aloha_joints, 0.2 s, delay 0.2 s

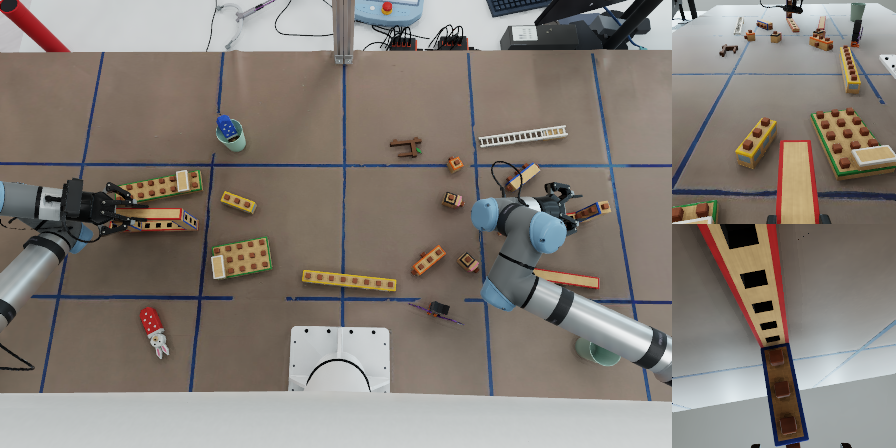R joints 33 -81 108 -133 70 -24, 428 -614 120, 18 -92 -36, 98 12 18, 57. L joints -62 -98 -59 -221 -147 -15, 409 513 137, 3 -81 -58, -100 -2 -2, 32. Camera 143 -10 1103, 24 2 -97, 1 -100 -2
[-1.085, -1.716, -1.038, -3.865, -2.564, -0.264, 0.36, 0.579, -1.414, 1.884, -2.317, 1.219, -0.423, 0.65]

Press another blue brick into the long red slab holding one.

[-1.085, -1.716, -1.038, -3.865, -2.564, -0.264, 0.00, 0.578, -1.386, 1.940, -2.141, 1.225, 0.469, 0.65]
